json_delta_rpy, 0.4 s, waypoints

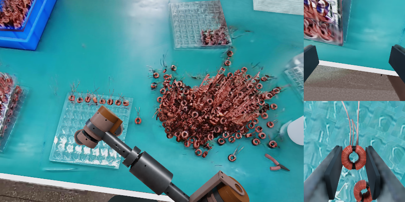R 520 52 41, 32 8 -94, 25 -97 0, 24. L 454 430 136, 1 2 -100, 5 -100 -2, 78. Camera 337 -126 786, 37 0 -93, 1 -100 0

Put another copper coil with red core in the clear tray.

{"right": {"position": {"x": 2.4, "y": 0.7, "z": -10.2}, "rotation": {"roll": -0.1, "pitch": 0.0, "yaw": 0.0}, "grip": 0.25}, "left": {"position": {"x": 0.0, "y": 0.0, "z": -0.1}, "rotation": {"roll": 0.1, "pitch": 0.0, "yaw": 0.0}, "grip": 0.99}}
